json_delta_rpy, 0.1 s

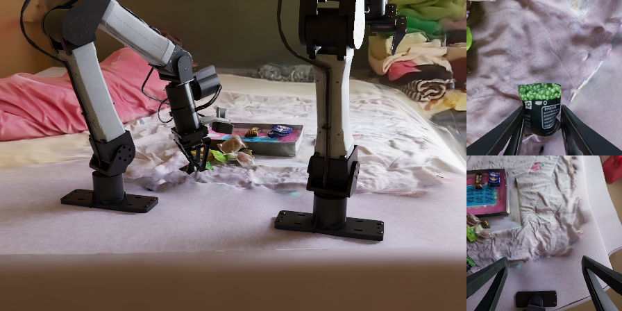R 268 -273 309, 48 -1 -88, -1 -100 1, 98. L 182 95 44, 10 -20 -97, -80 -59 4, 46. Camera -917 -303 420, 92 26 -29, 27 -96 0

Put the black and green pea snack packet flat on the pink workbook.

{"left": {"position": {"x": 10.2, "y": -4.0, "z": 17.5}, "rotation": {"roll": 0.2, "pitch": -0.4, "yaw": -2.0}, "grip": 0.42}}
